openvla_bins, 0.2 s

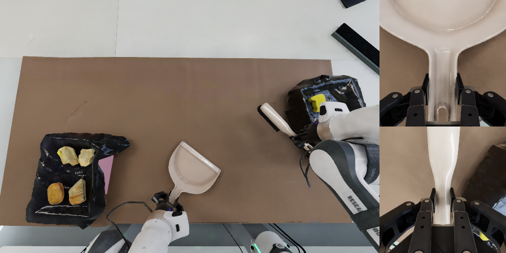R 427 41 640, 0 16 99, 75 -65 10, 24. L -71 295 661, 11 -4 99, 81 59 -7, 36. Camera 761, 2 -14 -99

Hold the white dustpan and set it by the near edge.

128 128 128 128 128 128 1 128 128 128 128 128 128 0
